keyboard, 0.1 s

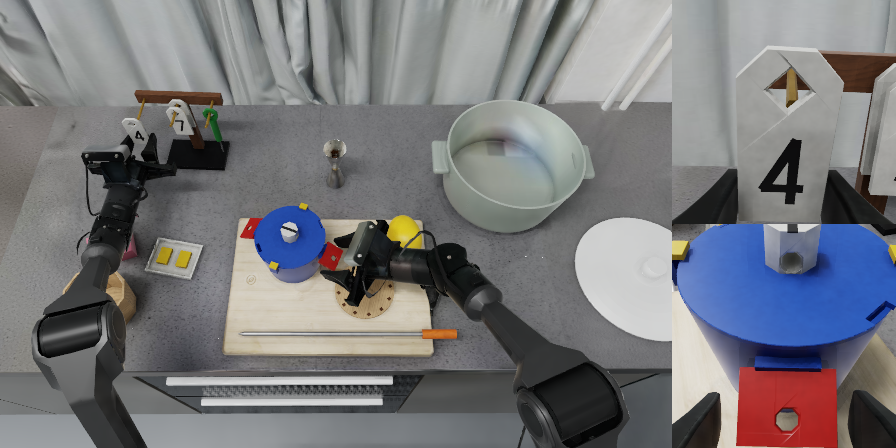R -11 781 362, -81 50 31, 36 0 93, 62. L -393 745 605, 3 6 100, 100 0 -3, 36. Camera 870, -1 87 48, 100 1 0

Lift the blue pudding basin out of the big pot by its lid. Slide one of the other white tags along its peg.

L> x5
